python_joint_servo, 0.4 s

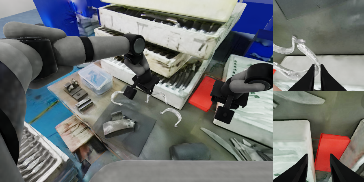R joints -64 87 -75 -130 -41 -14 -60, 392 -256 137, 23 -13 -96, 50 86 0, 34. L joints -67 24 -70 -83 -96 -63 -3, 488 2 100, 6 -27 -96, 72 68 -15, 9. Torso joints 550. Base. Camera 66 59 541, 70 0 -72, 1 -100 0
right.servo_j([-1.117, 1.511, -1.304, -2.270, -0.721, -0.248, -1.046])
right.gripper.move(0.034)
left.servo_j([-1.175, 0.413, -1.216, -1.449, -1.680, -1.100, -0.058])
left.gripper.move(0.009)
torso.move(0.550)
base.move(0.000, 0.000, 0.000)

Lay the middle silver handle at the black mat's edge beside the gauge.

right.servo_j([-1.119, 1.511, -1.308, -2.269, -0.721, -0.248, -1.046])
right.gripper.move(0.035)
left.servo_j([-1.179, 0.432, -1.225, -1.478, -1.656, -1.090, -0.089])
left.gripper.move(0.000)
